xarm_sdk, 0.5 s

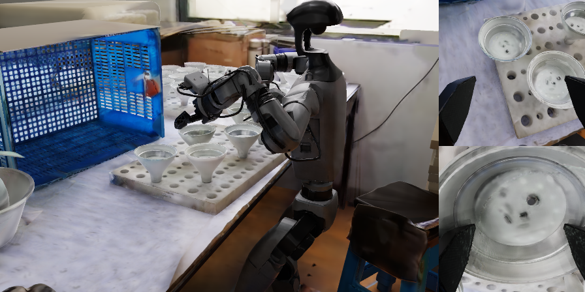R 218 -169 117, 1 2 -100, -40 92 2, 77. L 232 274 243, 73 -34 -60, -38 -92 5, 82. Camera -302 1205 590, 41 -84 -36, -90 -44 0
right.set_servo_cartesian([218.1, -169.5, 117.2, 179.1, 1.1, -156.4])
right.set_gripper_position(798)
left.set_servo_cartesian([232.0, 273.7, 242.5, 175.1, -53.0, -18.8])
left.set_gripper_position(850)

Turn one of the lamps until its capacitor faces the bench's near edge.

right.set_servo_cartesian([233.4, -190.4, 162.4, 180.1, 2.4, -149.2])
right.set_gripper_position(769)
